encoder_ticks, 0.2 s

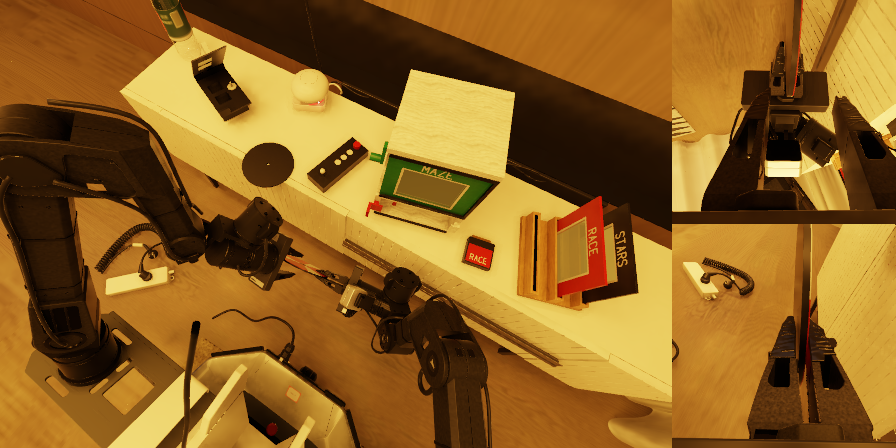R joints 32 156 -79 -70 64 -53, 304 83 212, -12 99 0, 94 11 33, 4. L joints -35 99 -25 -37 6 -118, 278 129 292, 36 -39 -85, 93 12 34, 36. Camera 183 -33 919, 32 21 -92, 54 -84 0
2413,3825,1146,1246,2771,1440,4,1645,3171,1758,1622,2116,704,36

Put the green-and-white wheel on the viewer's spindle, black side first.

2412,3822,1145,1248,2772,1438,0,1641,3143,1758,1667,2160,778,50
